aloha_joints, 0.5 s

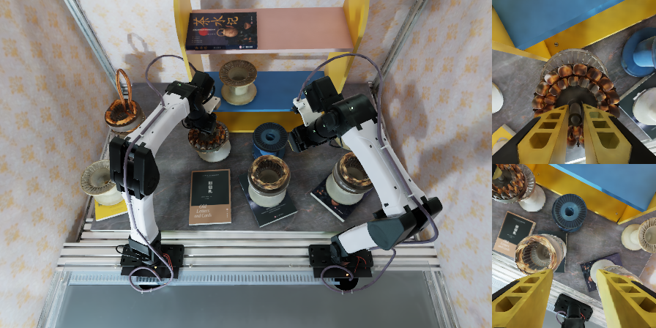R joints 26 82 97 -82 1 0, 271 -174 282, 35 16 -92, 43 -90 0, 56. L joints -19 112 105 -67 1 0, 401 138 158, 24 -10 -97, -37 -93 0, 15. Camera -177 -13 949, 48 1 -87, 0 -100 -1
[-0.333, 1.958, 1.826, -1.169, 0.010, -0.002, 0.16, 0.449, 1.436, 1.700, -1.430, 0.019, 0.004, 0.60]

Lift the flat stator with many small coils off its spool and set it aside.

[-0.335, 1.919, 1.875, -1.136, 0.010, -0.001, 0.00, 0.449, 1.436, 1.700, -1.430, 0.019, 0.004, 0.60]
